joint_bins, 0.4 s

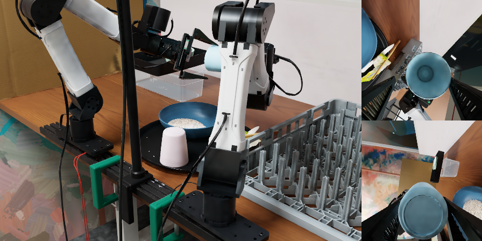R joints 27 108 44 70 -43 86, 364 52 226, 36 93 8, 16 2 -99, 66. L joints -9 69 33 15 34 -99, 338 104 226, 68 -67 -30, 44 5 90, 94. Camera -522 -701 546, 63 67 -40, 73 -68 -1

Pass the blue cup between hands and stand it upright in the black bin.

128 128 128 128 128 128 109 122 138 131 137 123 126 254
